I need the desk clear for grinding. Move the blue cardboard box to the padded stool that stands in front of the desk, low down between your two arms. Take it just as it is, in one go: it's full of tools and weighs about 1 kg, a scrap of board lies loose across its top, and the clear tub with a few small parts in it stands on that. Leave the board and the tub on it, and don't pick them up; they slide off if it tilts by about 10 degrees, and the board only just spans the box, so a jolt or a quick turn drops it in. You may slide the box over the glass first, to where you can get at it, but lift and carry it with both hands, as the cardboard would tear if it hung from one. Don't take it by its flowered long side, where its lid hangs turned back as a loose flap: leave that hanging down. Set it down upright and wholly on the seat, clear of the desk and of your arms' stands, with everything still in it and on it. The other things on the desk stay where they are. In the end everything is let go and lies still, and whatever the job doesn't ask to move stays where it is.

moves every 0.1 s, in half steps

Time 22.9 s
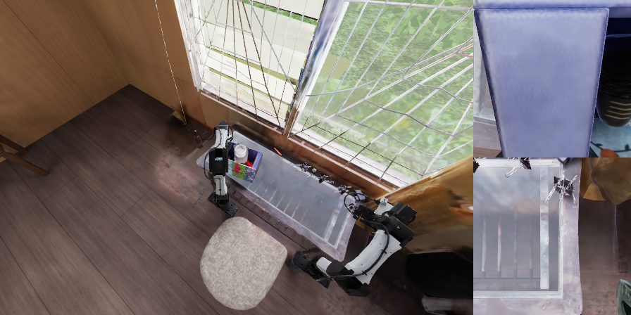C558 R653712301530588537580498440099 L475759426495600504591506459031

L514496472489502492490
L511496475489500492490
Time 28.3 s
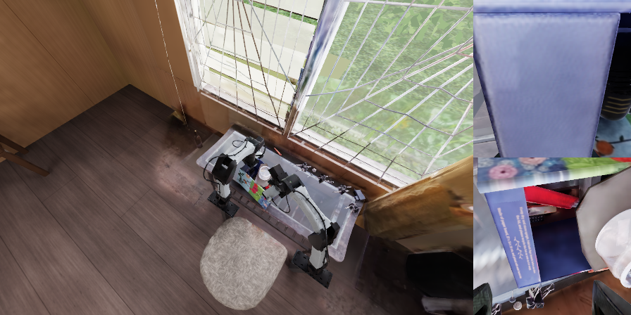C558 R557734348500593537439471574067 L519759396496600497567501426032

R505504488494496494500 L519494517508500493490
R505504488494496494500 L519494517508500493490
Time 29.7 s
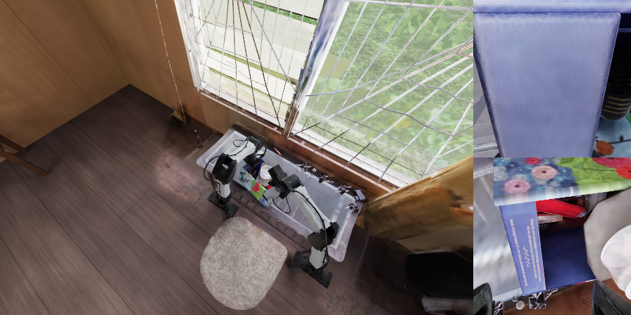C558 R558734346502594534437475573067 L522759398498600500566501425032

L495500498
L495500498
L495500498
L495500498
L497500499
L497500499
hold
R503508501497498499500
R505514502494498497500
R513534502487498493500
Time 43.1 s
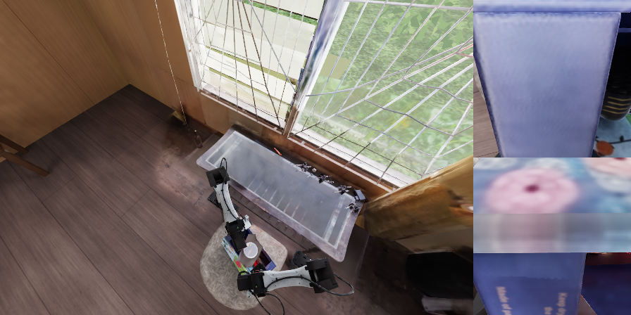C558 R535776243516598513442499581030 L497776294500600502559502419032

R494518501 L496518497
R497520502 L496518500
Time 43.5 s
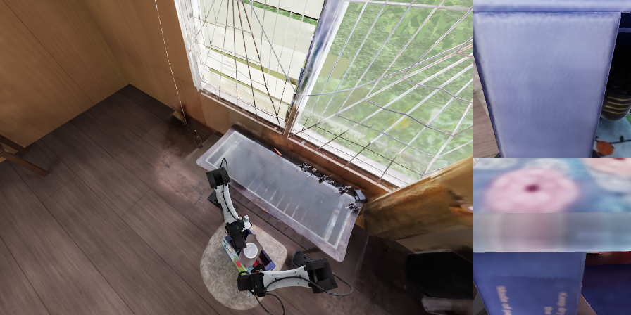C558 R535778243516598514442498581031 L498778294500600502559502419032

R498510501503502501522 L495508503500500504520
R497506502501500502519 L495506503500500504518
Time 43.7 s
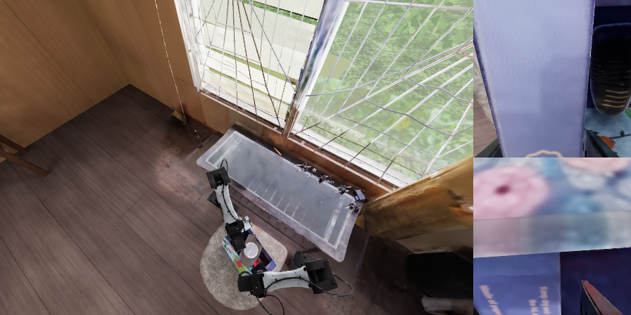C558 R536777245516597521444492583050 L497779293501600501556501417050

R495510487488496500500 L498506508502492503500
R493512479481492499500 L497506511503490505500
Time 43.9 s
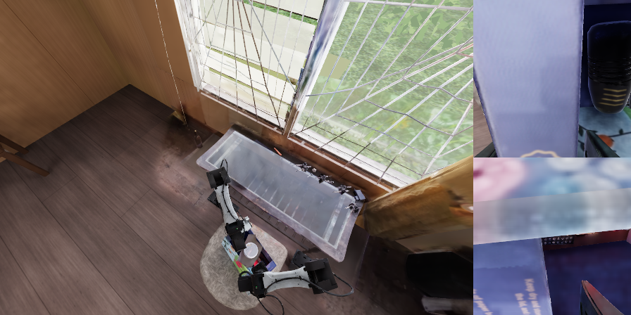C558 R536777246516596523446489583051 L497779293501600501555500416050

R493514476479490500500 L495506512503488505500
R493512476479490500500 L497504511503490505500
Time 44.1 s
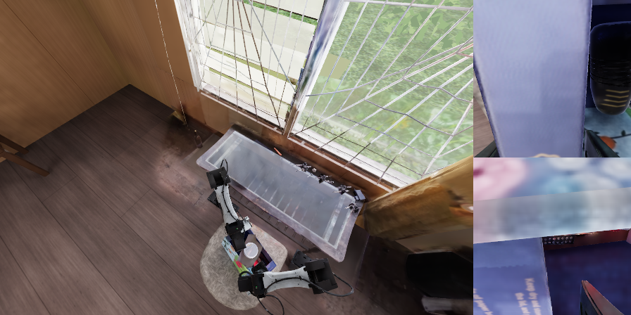C558 R536777246516596522445490583051 L497779294501600501555501417050

R492512477479492500500 L495502507503490505500
R493510479482492501500 L496502505502492503500
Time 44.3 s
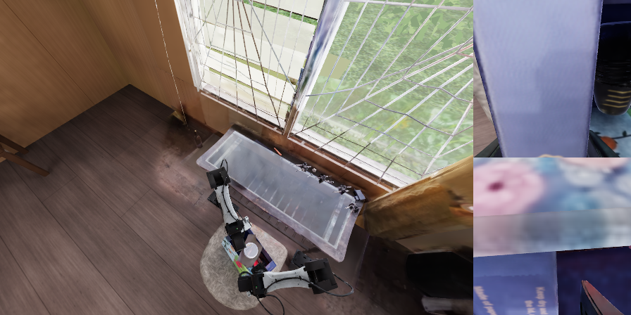C558 R535778245515597520443492582051 L497779294500600501556501417050

R495508482487496501500 L497502506502494503500
R499506489493498499500 L498502505
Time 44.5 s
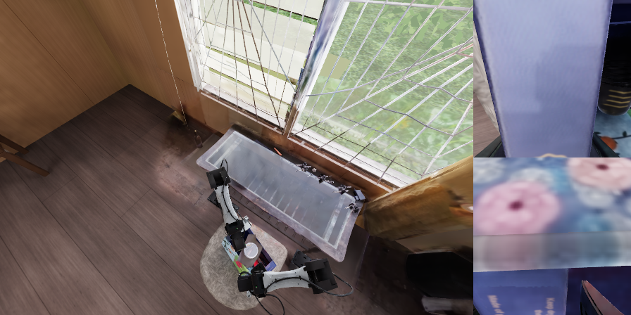C558 R535778243515598516442495581051 L497779294499600501558501418050

R502504495 L498502505
R502504499
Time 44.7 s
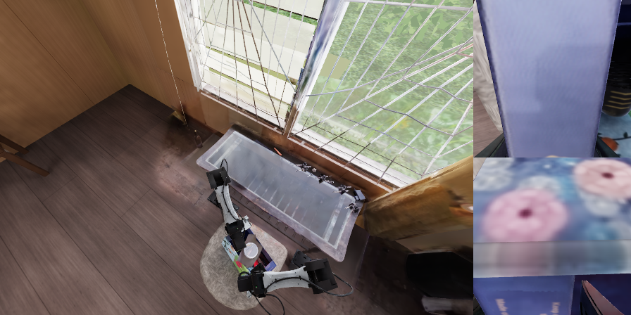C558 R535778243514598515442496581051 L496779294499600502558502419050

hold
hold
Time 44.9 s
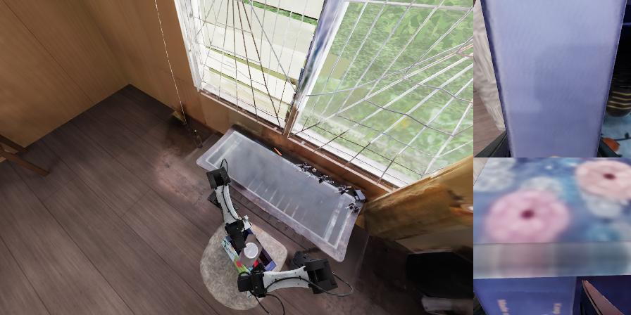C558 R535778243514598515442496581051 L496779294499600502558502419050

hold
hold
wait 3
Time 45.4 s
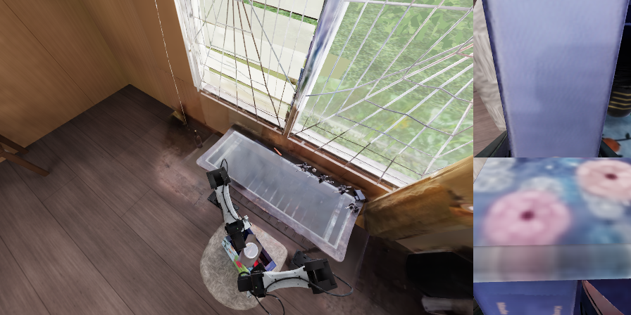C558 R535779243515598515442496581051 L496779294499600502558502419050

hold
hold
R508484502500500496500 L498488508504500500500
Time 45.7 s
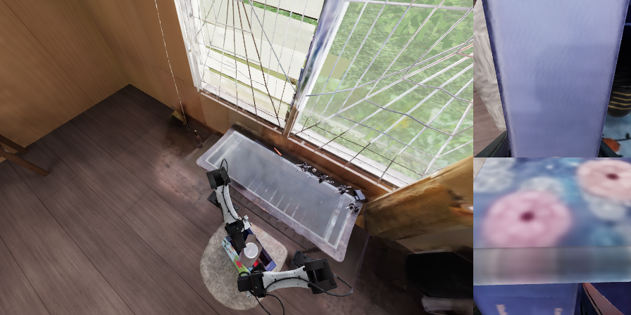C558 R535779243515598515442497581051 L496779294498600502558503419050

R515470503501500493500 L495474516508500502500
R521442504501500490500 L493446520509500504500
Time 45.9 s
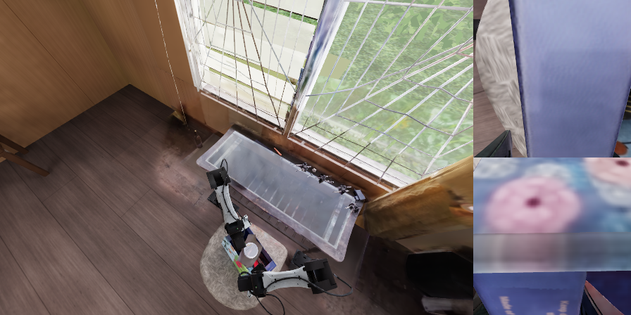C558 R536778243518597515442498581051 L496778296497600505558506419050

R518416504501500493500 L497420515505502502500
R516392505 L495396519
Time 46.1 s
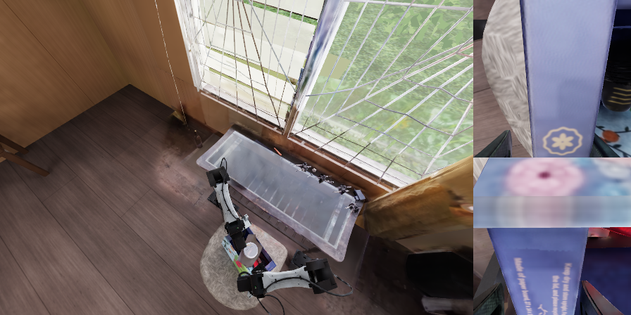C558 R536773243520597516442499581051 L496773296497600505559506419051

R521376504 L493386525
R527370508500500500524 L493386532505502502524
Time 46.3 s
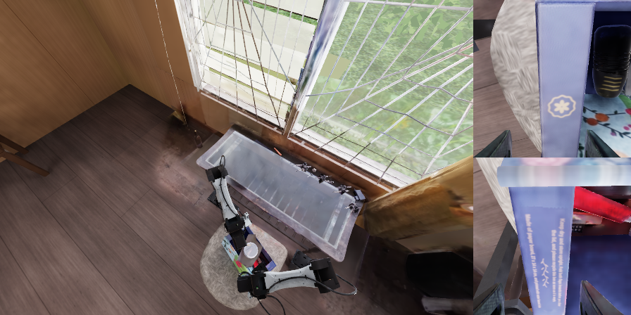C558 R536765243519597516442498581056 L496764296498600504559505419056

R530374508501500502524 L494392533503502501524
R533398509499500503536 L497414531500502500537
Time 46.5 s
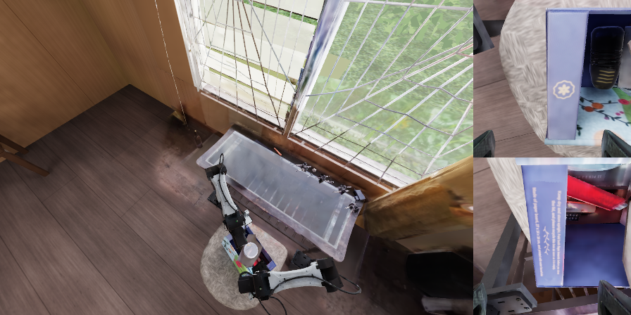C558 R537757243517597515442498581079 L496756298498600504559505419079

R531420510498500505524 L500430525496502497525
R525446509498500505513 L501456518496502497513
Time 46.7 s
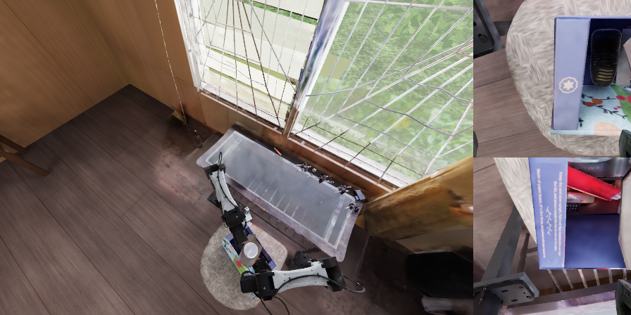C558 R539753244517597515443497582097 L496752299498600504559504420098

R516464505 L500472509
R508472502 L499484503
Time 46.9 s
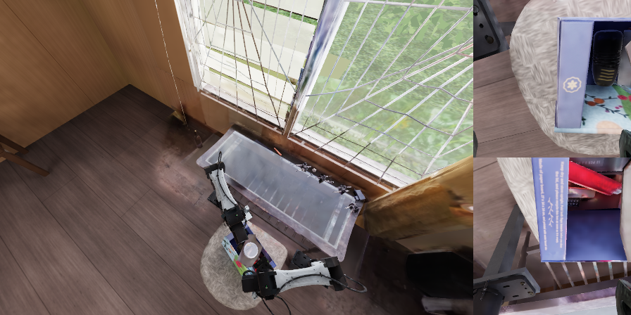C558 R540752244517597515443497582097 L496751301497600505559505420098

R504476503 L502486499
R503476501 L503486496494502497500
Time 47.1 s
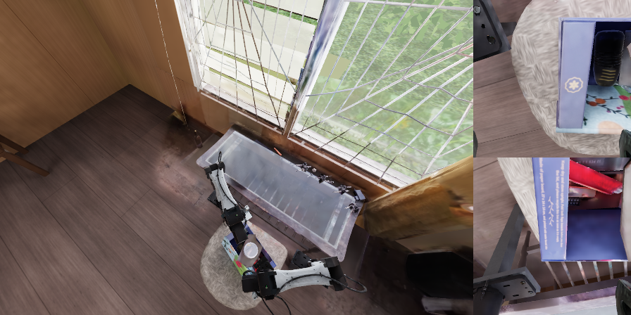C558 R540751244517597515443498582097 L496751301498600504559505419098

R503476501 L504486495494502497500
R501478502 L503490496
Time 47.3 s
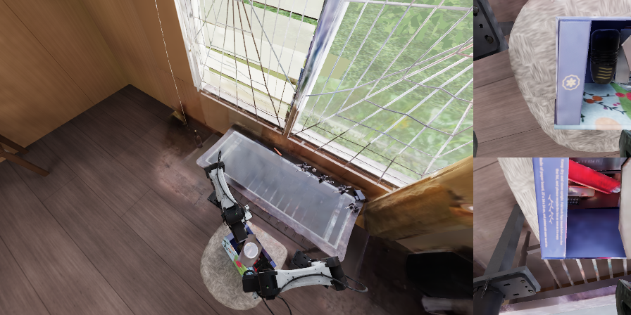C558 R540750244516598515443497582097 L496749300498600503558503419098

R500486500 L503496496
R500494500
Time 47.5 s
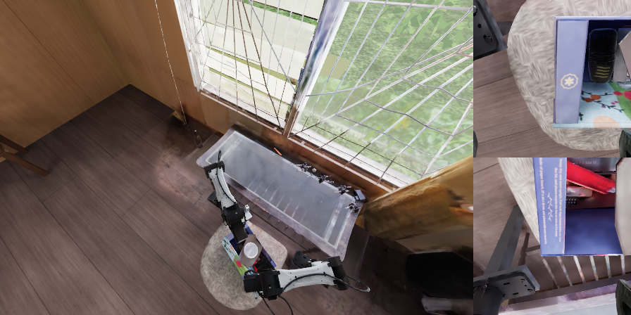C558 R540748245515598515443496582097 L496749300499600502558502419098

hold
hold
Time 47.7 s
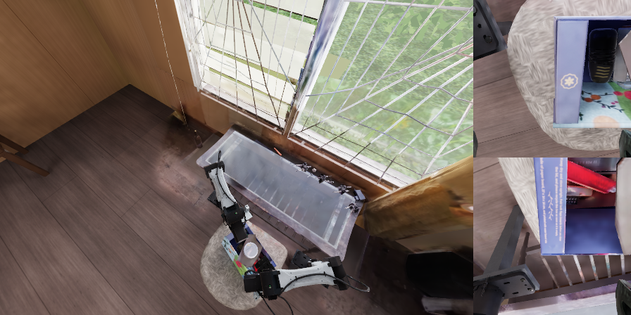C558 R540748245515598515442496582097 L496749300499600502558502419098

hold
hold
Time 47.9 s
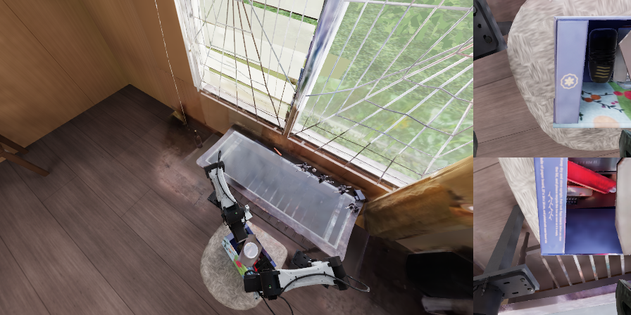C558 R541748245515598515442496582097 L496749300499600502558502419098

hold
hold
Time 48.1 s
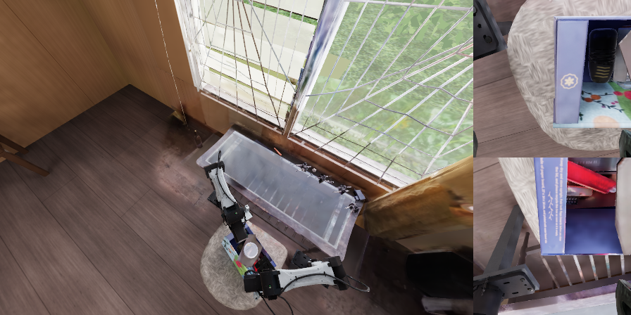C558 R541748245515598515442496582097 L496749300499600502558502419098

hold
hold
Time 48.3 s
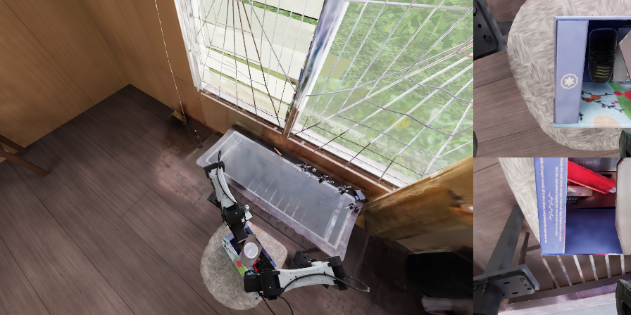C558 R541748245515598515442496582097 L496749300499600502558502419098

hold
hold
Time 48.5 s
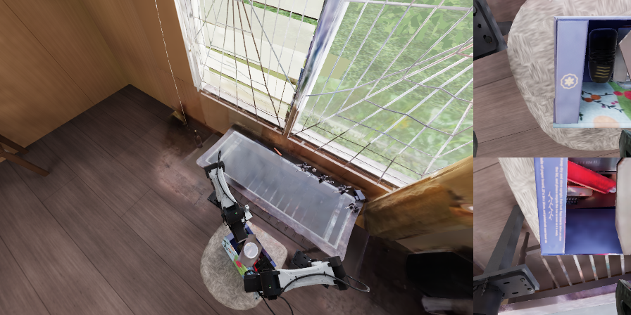C558 R540748245515598515442496582097 L496749300499600502558502419098

hold
hold
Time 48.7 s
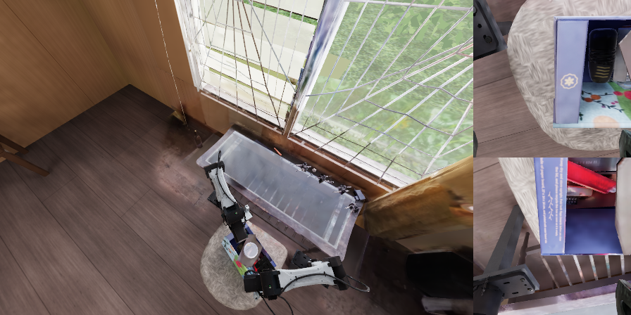C558 R540748245515598515442496582097 L496749300499600502558502419098

done
